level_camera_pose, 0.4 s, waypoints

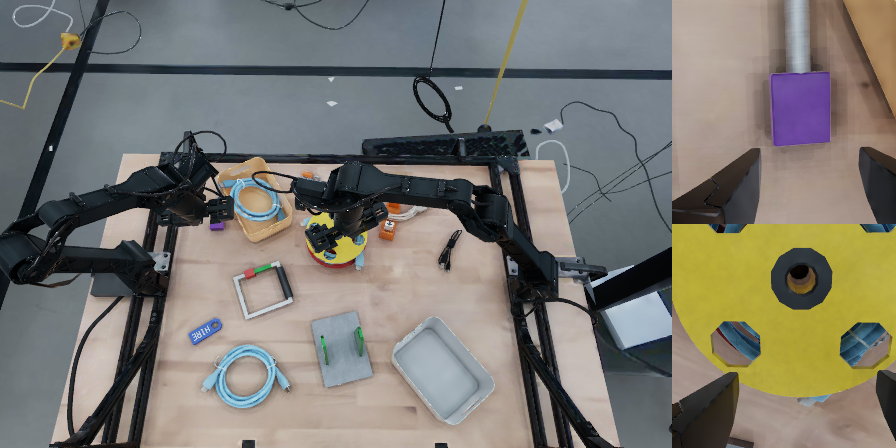R 25 907 384, -2 100 -1, 87 2 49, 60. L -311 968 457, 15 97 16, 99 -16 3, 44. Camera 1029, 0 91 42, 100 0 0
R506727346498600499587502549060 L422742364515597516599484503044

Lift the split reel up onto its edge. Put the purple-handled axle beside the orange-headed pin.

R505739346499600500588501547037 L424753367515597518599484504016
